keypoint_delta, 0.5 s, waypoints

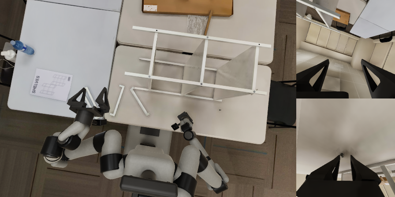R 276 1287 -26, 29 93 22, -59 -1 81, 29. L -202 636 84, 16 37 91, -94 33 3, 89. Camera 1309, 0 100 9, 100 0 0

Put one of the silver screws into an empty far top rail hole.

R507506494502500498494500504 L500500500504499500496501500
